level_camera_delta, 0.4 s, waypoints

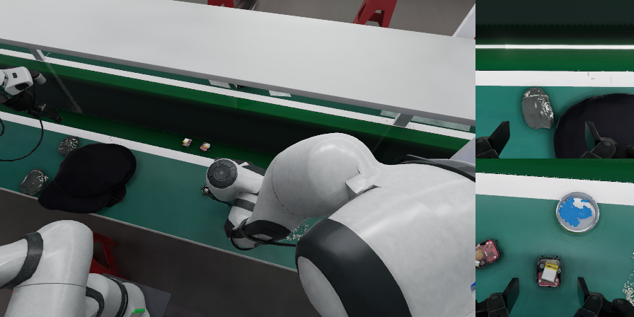R -17 816 414, 5 95 32, 98 0 -18, 72. L -680 677 661, 8 96 28, 97 0 -26, 89. Camera 869, 0 81 58, 100 0 0

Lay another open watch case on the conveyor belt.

R501513506500505500501 L500500500500500500501
